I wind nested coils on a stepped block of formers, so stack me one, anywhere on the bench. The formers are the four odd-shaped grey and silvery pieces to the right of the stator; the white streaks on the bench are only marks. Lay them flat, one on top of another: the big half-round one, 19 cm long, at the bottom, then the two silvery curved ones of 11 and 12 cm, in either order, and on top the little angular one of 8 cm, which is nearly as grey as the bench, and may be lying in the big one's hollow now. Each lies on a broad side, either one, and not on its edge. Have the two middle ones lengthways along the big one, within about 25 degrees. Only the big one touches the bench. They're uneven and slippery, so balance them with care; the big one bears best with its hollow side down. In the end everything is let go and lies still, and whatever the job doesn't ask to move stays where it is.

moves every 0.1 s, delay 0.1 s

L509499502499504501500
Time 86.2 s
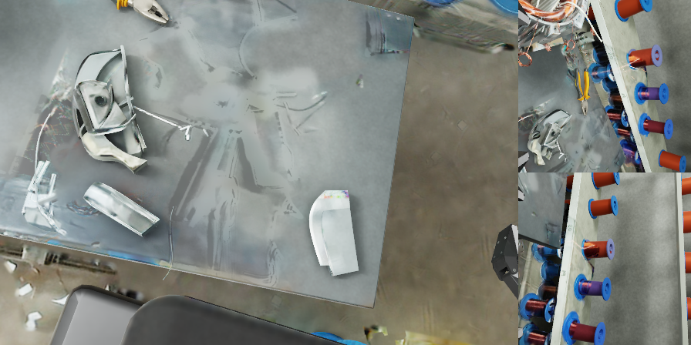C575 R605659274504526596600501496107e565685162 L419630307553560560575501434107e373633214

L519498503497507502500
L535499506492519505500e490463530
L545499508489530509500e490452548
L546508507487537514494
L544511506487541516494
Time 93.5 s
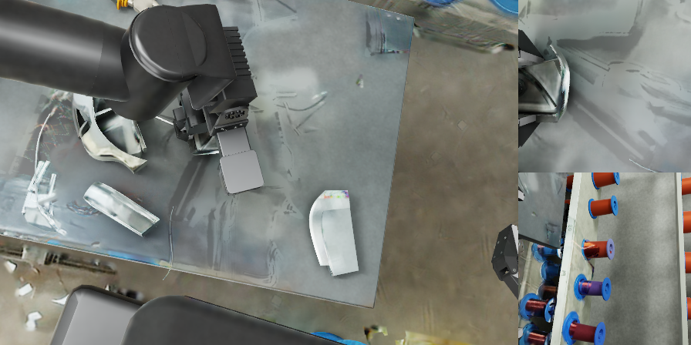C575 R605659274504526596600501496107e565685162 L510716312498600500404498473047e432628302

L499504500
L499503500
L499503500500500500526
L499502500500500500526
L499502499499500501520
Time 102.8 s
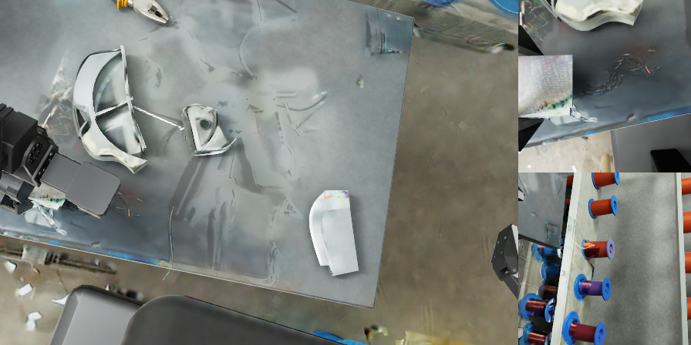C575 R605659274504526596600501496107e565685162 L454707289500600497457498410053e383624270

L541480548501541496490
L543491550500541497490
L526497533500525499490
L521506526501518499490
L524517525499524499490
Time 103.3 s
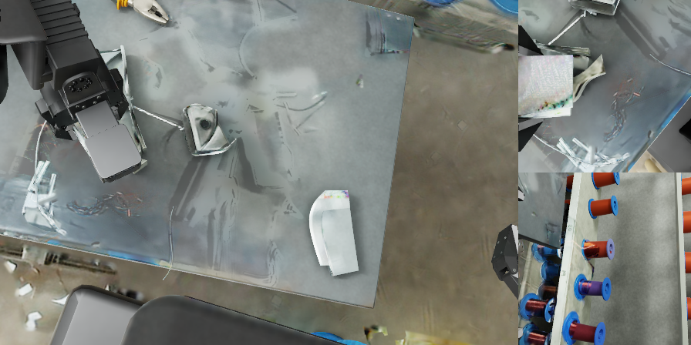C575 R605659274504526596600501496107e565685162 L474698309504600494409501457053e394621283

L519520519499517499490
L509519510499507500490
L502511503
L501504501
hold
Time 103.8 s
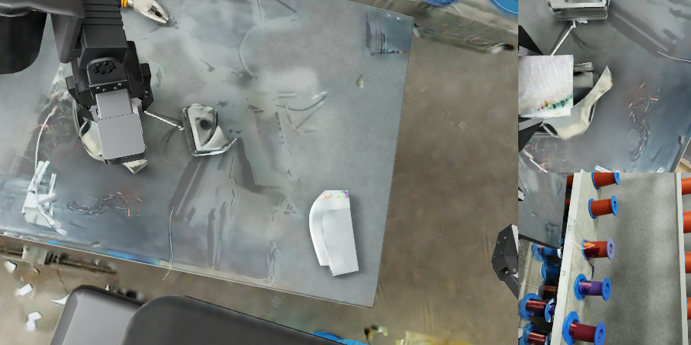C575 R605659274504526596600501496107e565685162 L480705315503600492403501477053e403623290

hold
L500502501
L500504501
L499505501
L499505500
L499504500
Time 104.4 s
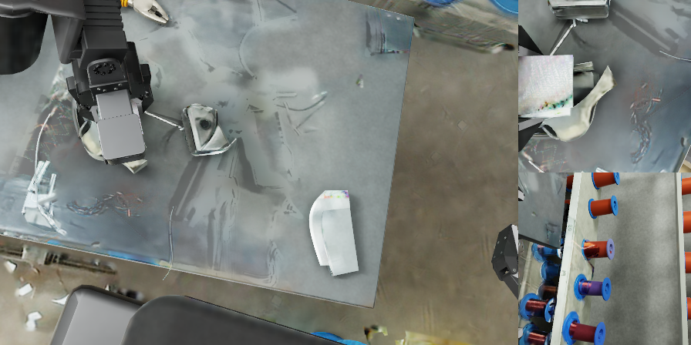C575 R605659274504526596600501496107e565685162 L480707315503600492403501477053e403623290

L499504500
L500503501
L500503500
hold
L500501500500500500525
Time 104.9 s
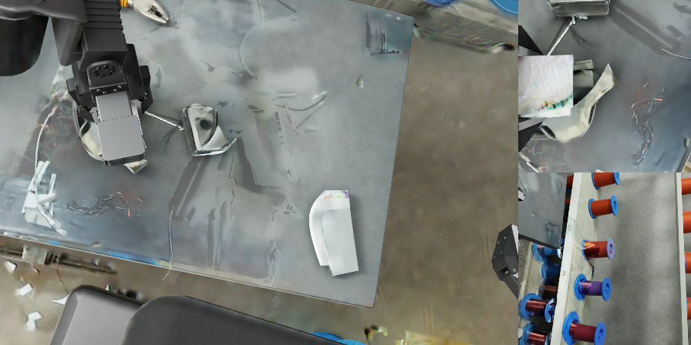C575 R605659274504526596600501496107e565685162 L480708315503600492403501477053e403624290

L500500500500500500525
L500500500500500500519
L500500500500500500505
hold
hold
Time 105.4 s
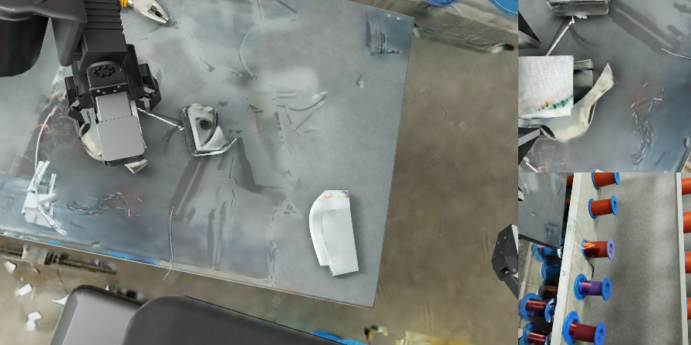C575 R605659274504526596600501496107e565685162 L480708315503600492403501477076e403624290

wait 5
L500495500
L500489500
L508475498
L515466495500501499500
L534469487499502499505
L548476479497503499505
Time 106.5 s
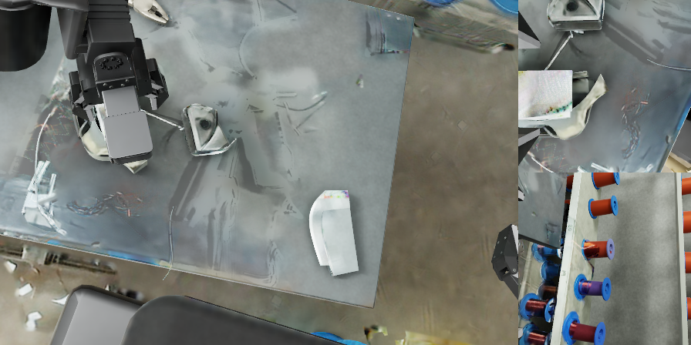C575 R605659274504526596600501496107e565685162 L484699313503599490403501477077e405622292

L559486472496505499506
L561493472497504499500
L562499470496504499506
L562503469496504499500
L562507469496504499505
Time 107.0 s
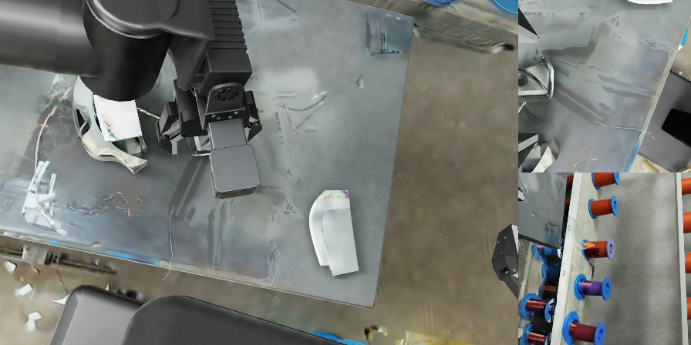C575 R605659274504526596600501496107e565685162 L513694299504599484402501482086e427622301

L562509469495504500500
L560512470496503500505
L559514470496503500500
L552517472496502500500
L546518476497502499500
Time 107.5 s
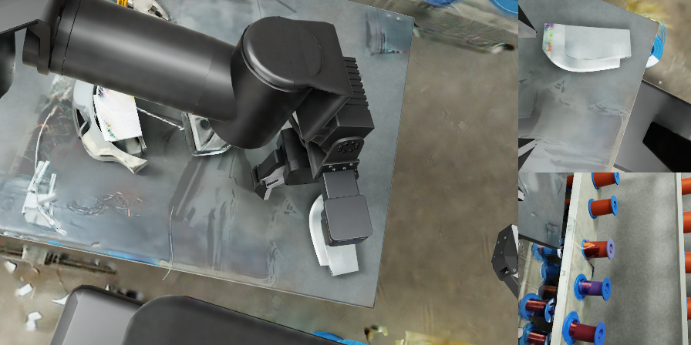C575 R605659274504526596600501496107e565685162 L541699286503597477401500487092e455628302

L531516483
L520514488
L509508495
L502503497
hold
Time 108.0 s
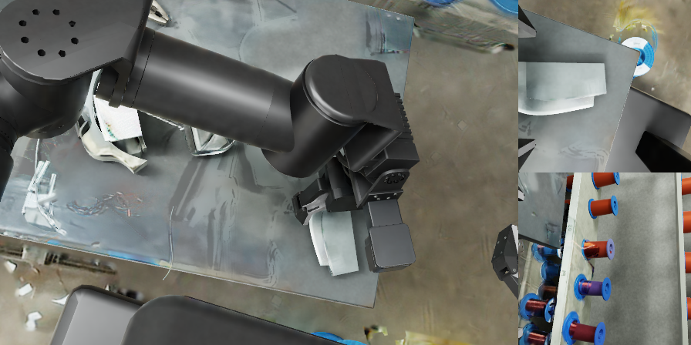C575 R605659274504526596600501496107e565685162 L556706278503597475401501489092e470633298

hold
L500507498
L501514496
L501523491
L501528488
L499523490499500501495
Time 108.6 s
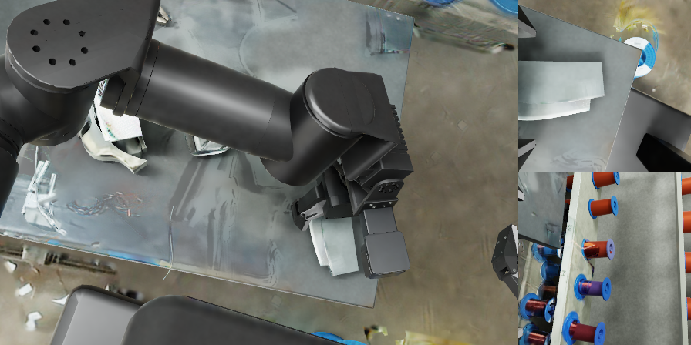C575 R605659274504526596600501496107e565685162 L557712276504597475401501489092e471636297

L499515493499500501495
L500506497500500500460e500510497
L500502498500500500460e499508498
L500500498499499500468
L500500500500500500483
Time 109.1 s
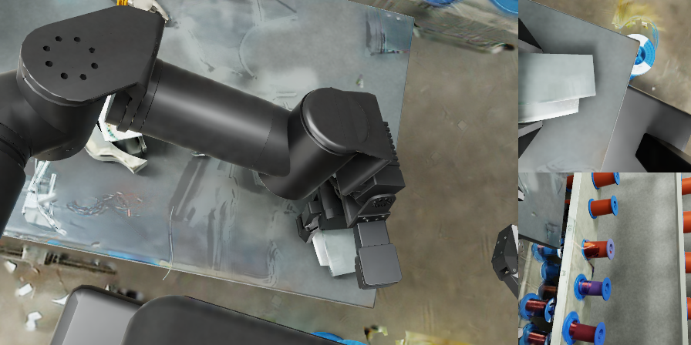C575 R605659274504526596600501496107e565685162 L556718274503597475401500489063e472641295

L500500500500500500483
L500500500500500500483
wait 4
L498493501
L497486502
L488472508500499500490
L479462514
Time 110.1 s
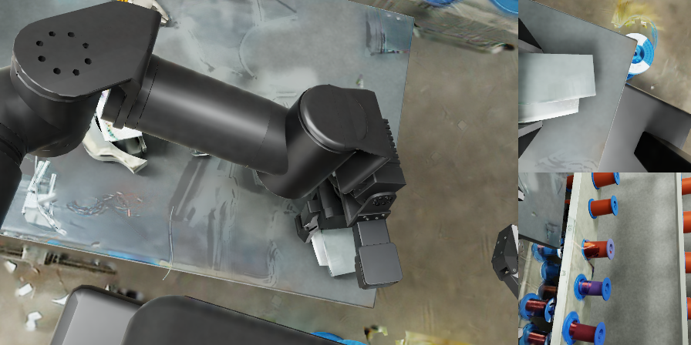C575 R605659274504526596600501496107e565685162 L555714274503596474401500489063e469639296

L466462524499498499490
L457466528
L450473532499497500490
L449477532
L447482533499497499490
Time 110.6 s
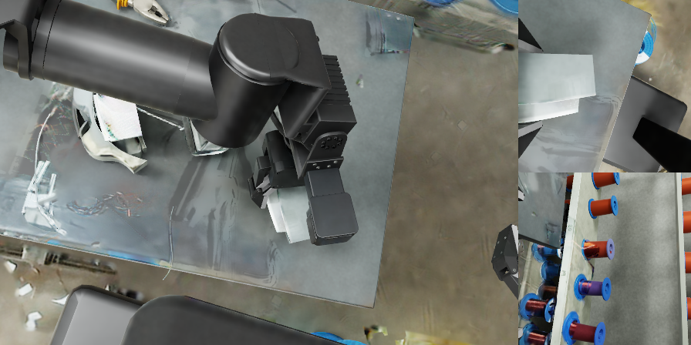C575 R605659274504526596600501496107e565685162 L534698285503596471401499486063e448631302

L447485532499497499490
L445488533499497500490
L445490532499497500490
L445493533499496500490
L445496533498496500490
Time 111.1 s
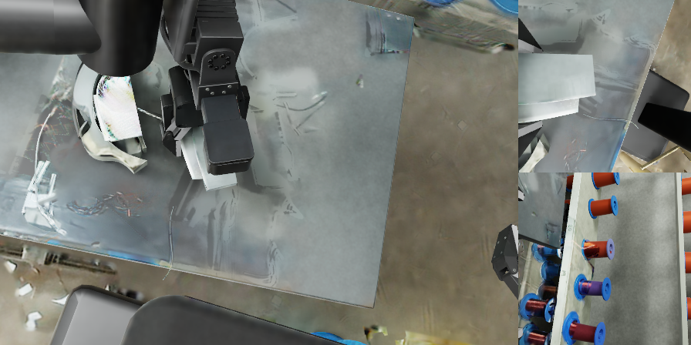C575 R605659274504526596600501496107e565685162 L506693301504595469402498483063e422626299

L448500532498496499490
L450504530499496499490
L461511522499497500490
L470515517
L484514509
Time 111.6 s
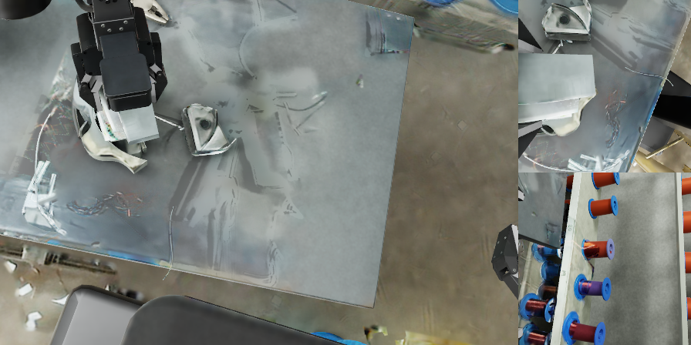C575 R605659274504526596600501496107e565685162 L482695314506594467402499478063e408626293

L492510505
L498505501
hold
hold
hold
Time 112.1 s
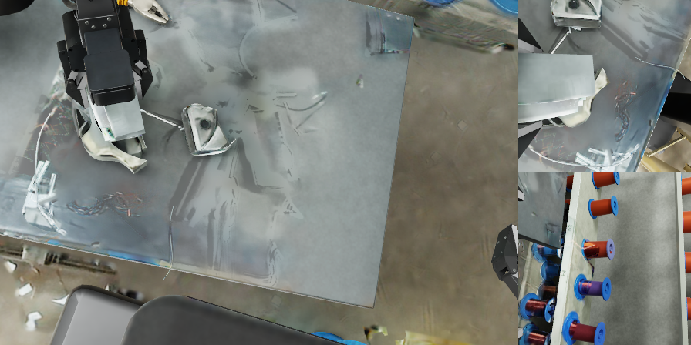C575 R605659274504526596600501496107e565685162 L479698316506594466403498478063e407627292

L501502499
L500504499
L500504499
L500504499
L500504499
L499503499
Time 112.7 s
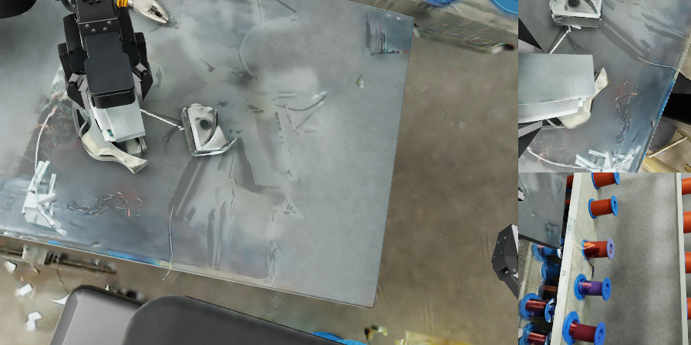C575 R605659274504526596600501496107e565685162 L479700316506594467403499478063e407627292

L500502500
L500503500
L500503500
hold
L500501500500499500525
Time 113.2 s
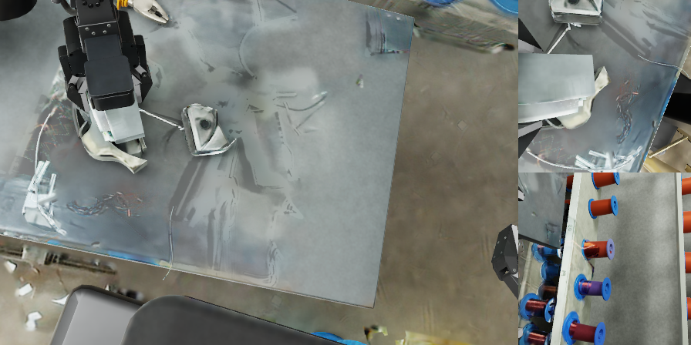C575 R605659274504526596600501496107e565685162 L479701316506594466403499478063e407628292

L501500500500499500525
L500500499500500500520
L500500499500500500506
hold
hold
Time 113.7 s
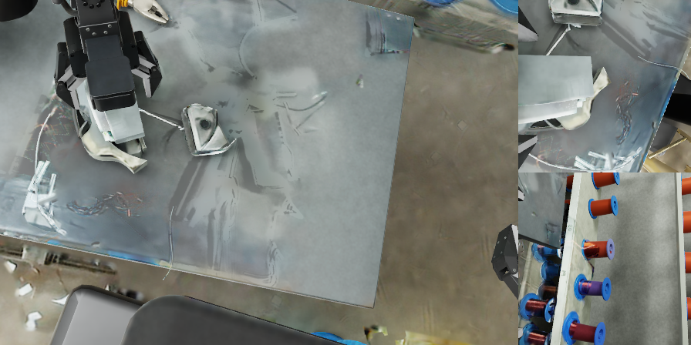C575 R605659274504526596600501496107e565685162 L479701316507594466403499477087e407628292

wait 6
L500494500
L500489500
L501473502
L502459502
L509447503504500500500
L514442502506500500500
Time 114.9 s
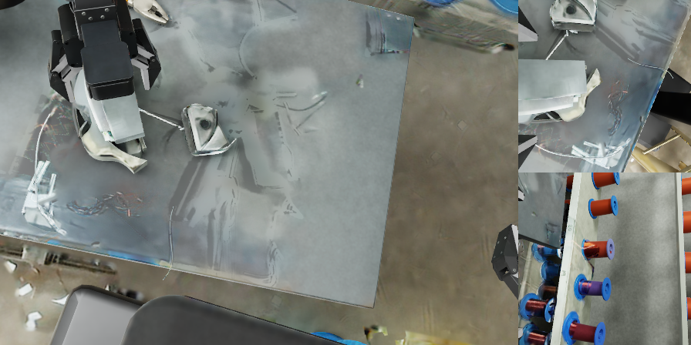C575 R605659274504526596600501496107e565685162 L479690315506594466403497477087e406624292

L528449499510501500500
L538459498514500501500e517471510
L546486495515501502500e527477515
L547509496516502503500
L539535492512502503500
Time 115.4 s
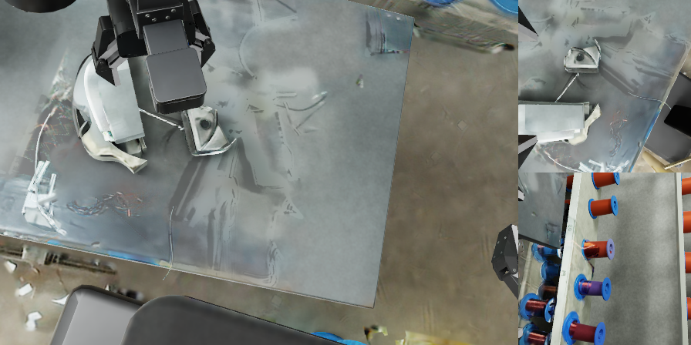C575 R605659274504526596600501496107e565685162 L493673315504599484403500474087e411614295

L532549492509501502500
L520556492504501503500
L515556492501501502500
L509547496
L504538496500500501500
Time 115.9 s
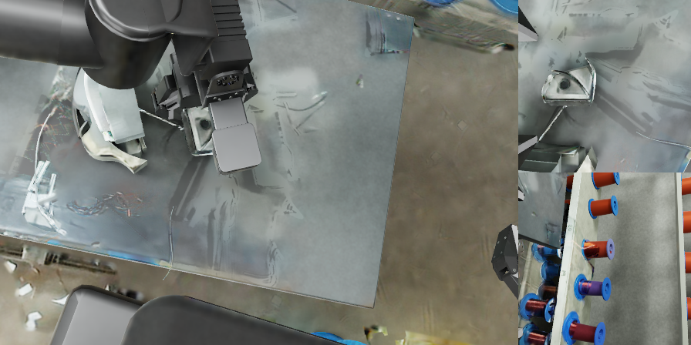C575 R605659274504526596600501496107e565685162 L508695314501600500403501475087e425620301

L502524498
L501515497
L501506500
Le503497501
hold
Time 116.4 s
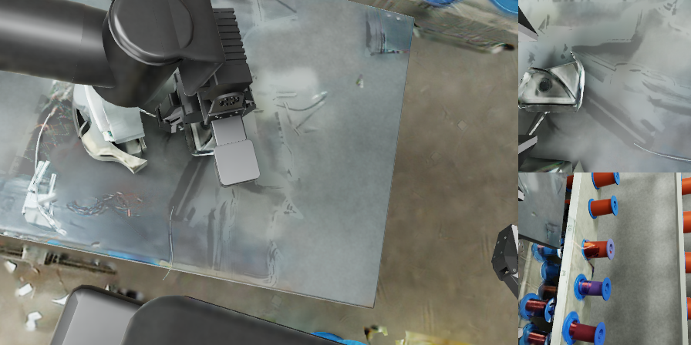C575 R605659274504526596600501496107e565685162 L510707313501600500403500475087e428625301

L501498501
L501499501
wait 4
L501506499
L501513498
L500522496500501501492
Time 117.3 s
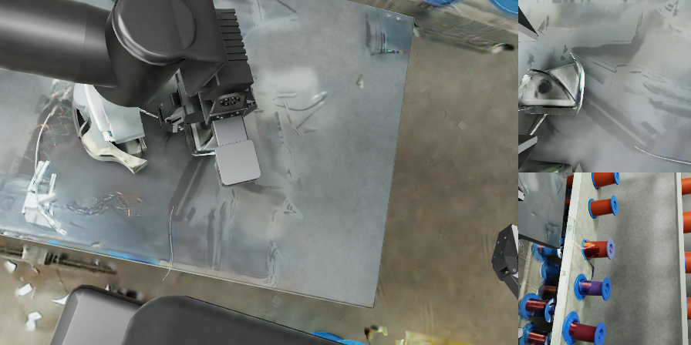C575 R605659274504526596600501496107e565685162 L510708313501600500403501475087e429624302

L500527496499501501492
L500522495499500501486
L499514496500500500491
L499507498500500500460
L499503499499500500460
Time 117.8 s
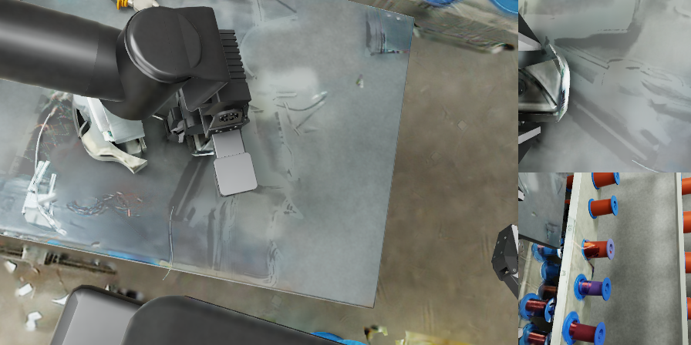C575 R605659274504526596600501496107e565685162 L511717312500600500403501476073e431628302

L499501499500500500468
L499501499500500500483
L499501499500500500483
L499501499500500500483
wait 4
L500493500
L499485500
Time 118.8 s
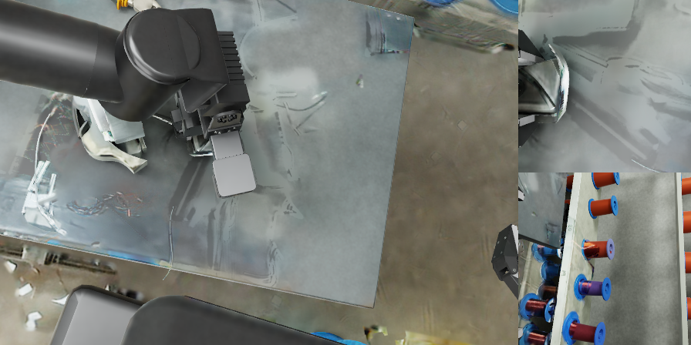C575 R605659274504526596600501496107e565685162 L510717311500600500403500476047e431628302

L499464502
L497447503
L491436506
L484434507501500499490
L471442508
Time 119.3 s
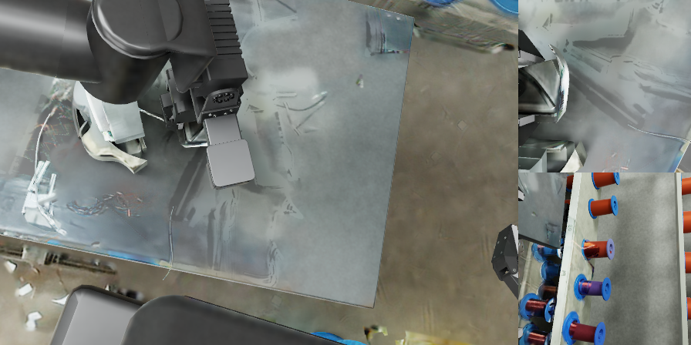C575 R605659274504526596600501496107e565685162 L507700310499600499403499476047e425621301

L461451508501500499490
L454476507
L453497507501500500490
L463517504
L477526503
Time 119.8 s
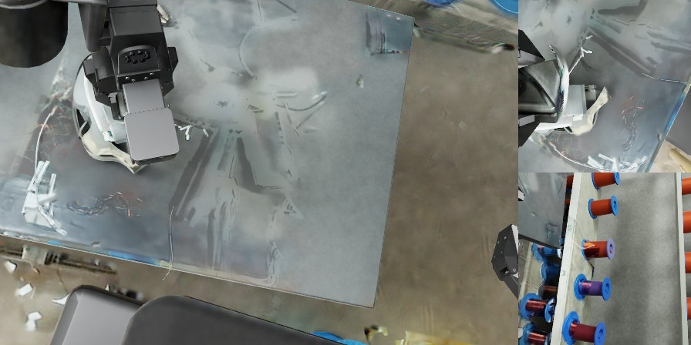C575 R605659274504526596600501496107e565685162 L485684313499600499403498477047e405614292

L489522500
L495514500
L499505501
hold
hold
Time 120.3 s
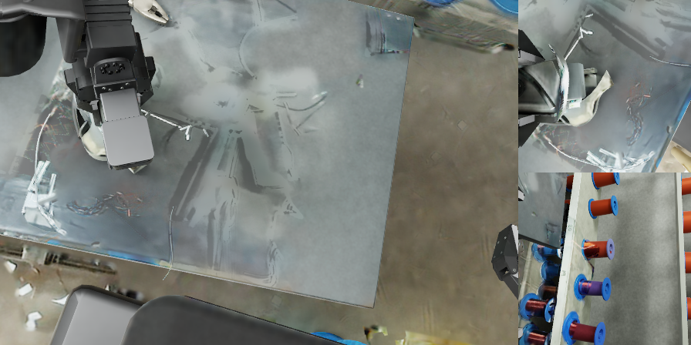C575 R605659274504526596600501496107e565685162 L480692313498600498403498477047e402617290

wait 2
L501501501
L501503501
L501504501
L501504500
L501504500
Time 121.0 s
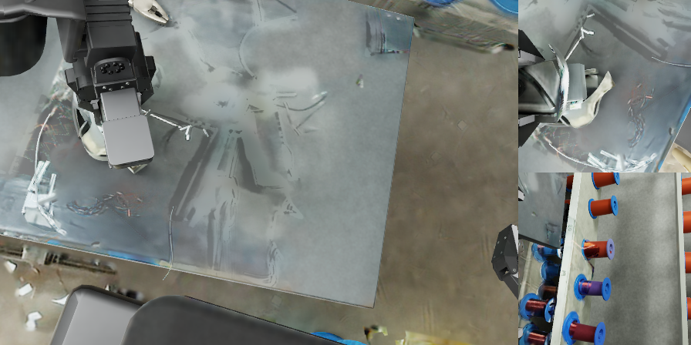C575 R605659274504526596600501496107e565685162 L480693314499600499403498477047e402617290

L501504500
L501504500
L501503500
hold
L500501500500500500526
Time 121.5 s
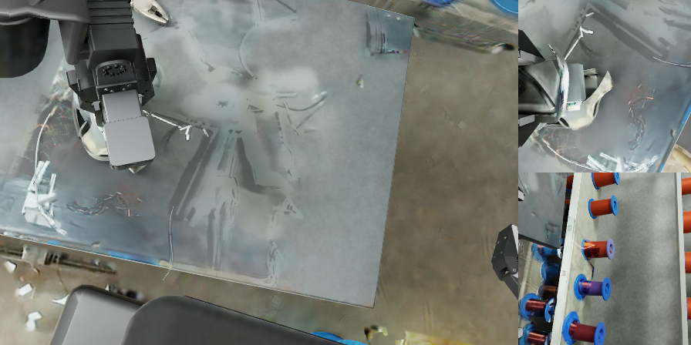C575 R605659274504526596600501496107e565685162 L481694314499600499403498477047e402618290

L500500500500500500526
L500500499499500500520
L500500499499500500505
hold
hold
